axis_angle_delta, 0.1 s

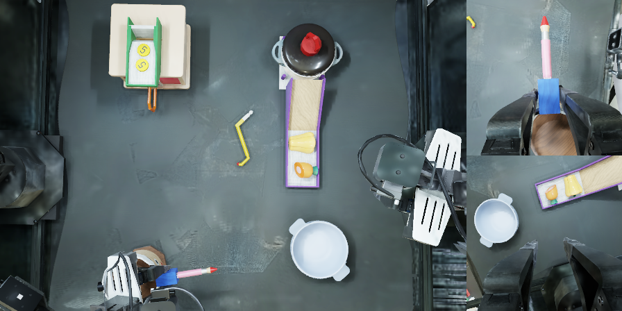R -9 -238 263, 5 36 -93, 95 -29 -6, 27. L -178 116 170, 15 -50 -85, -98 -16 -8, 22. Camera -3 1 854, 6 -1 -100, 0 -100 1

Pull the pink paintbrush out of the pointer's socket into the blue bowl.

right position: -0.8 3.0 0.8; rotation: 0.36 0.23 -0.90 6.7
left position: 3.4 -6.0 1.5; rotation: -0.40 -0.81 -0.43 13.8; gripper: 0.0
